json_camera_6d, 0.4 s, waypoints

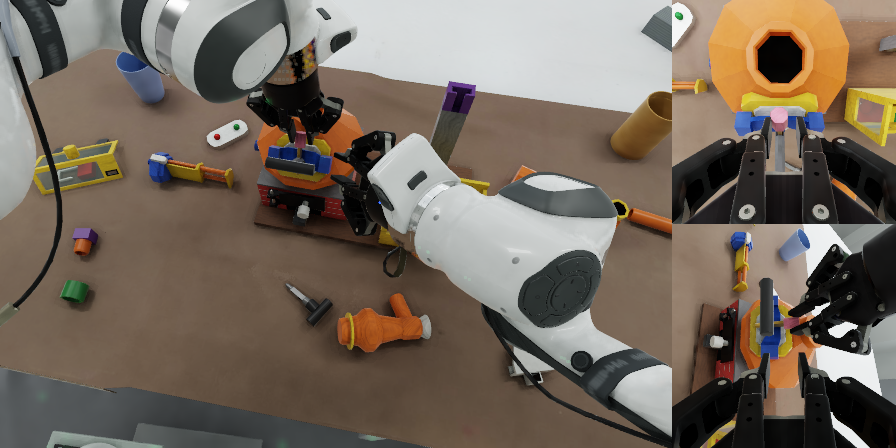R 9 -78 598, -49 -37 79, 18 -93 -33, 29. L -54 -139 672, 4 36 93, 98 16 -11, 26. Camera 763, 1 -46 -89
{"right": {"position": [0.009, -0.078, 0.598], "rotation": [-0.856, 0.020, -0.517, 0.175, -0.929, -0.327], "gripper": 0.029}, "left": {"position": [-0.054, -0.139, 0.672], "rotation": [0.189, -0.919, 0.347, 0.981, 0.161, -0.109], "gripper": 0.026}}

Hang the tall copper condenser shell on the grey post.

{"right": {"position": [0.055, -0.120, 0.612], "rotation": [-0.927, -0.066, -0.370, 0.212, -0.905, -0.369], "gripper": 0.070}, "left": {"position": [-0.081, -0.148, 0.635], "rotation": [0.189, -0.916, 0.355, 0.980, 0.152, -0.128], "gripper": 0.027}}
